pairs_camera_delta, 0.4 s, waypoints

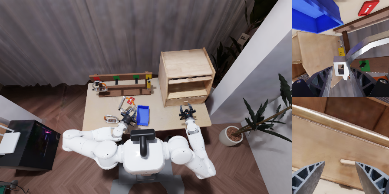R 358 78 1370, -11 -74 66, 93 -31 -19, 57. L -103 108 1272, 44 -67 60, -87 -49 9, 26. Camera 1333, -1 -50 -87

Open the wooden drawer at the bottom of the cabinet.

R: position x=+24 y=+2 z=+12 rotation rx=-0.7 ry=-4.5 rz=+6.8 grip=+1 | L: position x=+0 y=-1 z=+0 rotation rx=+0.0 ry=-0.1 rz=-0.1 grip=-26
